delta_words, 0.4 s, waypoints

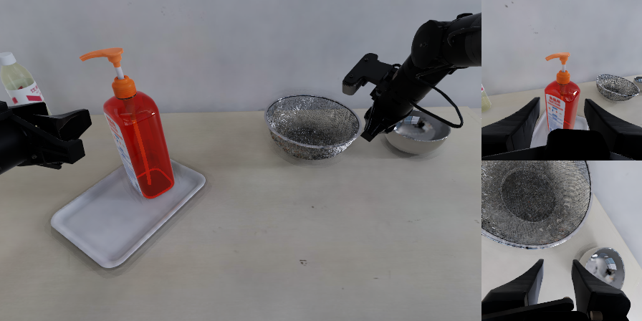R 266 345 501, -1 88 47, 69 -34 64, 38. L -233 202 322, 27 19 94, 96 0 -27, 61. Camera 457, -1 66 75, 100 2 0

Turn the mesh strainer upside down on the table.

R left 70 up 11 near 45 tipaway 3 ccw 40 tipright 18 open 1 L left 3 up 3 near 9 tipnear 1 tipleft 1 open 2
